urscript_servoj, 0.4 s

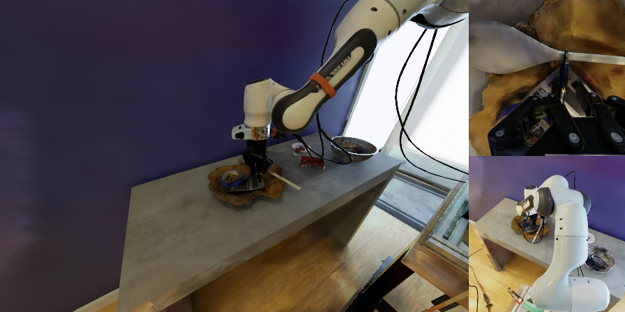R joints 23 49 19 -94 -21 138 -49, 516 432 53, -2 -1 -100, -98 -21 2, 32. Camera 135 744 445, 74 -42 -53, -51 -86 -3
servoj([0.4048, 0.8479, 0.3244, -1.6340, -0.3722, 2.4039, -0.8573])
rq_move(162)

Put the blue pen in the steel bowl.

servoj([0.4141, 0.8486, 0.3161, -1.6310, -0.3777, 2.4299, -0.8490])
rq_move(255)
